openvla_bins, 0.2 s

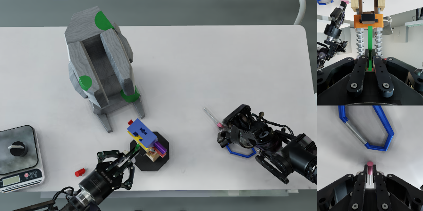R 220 78 1187, -27 -7 96, -77 61 -17, 13. L -67 129 964, 68 -59 44, -71 -68 17, 8. Camera 1183, 0 -28 -96

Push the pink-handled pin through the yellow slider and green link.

128 128 128 128 128 128 0 130 125 121 127 130 125 0
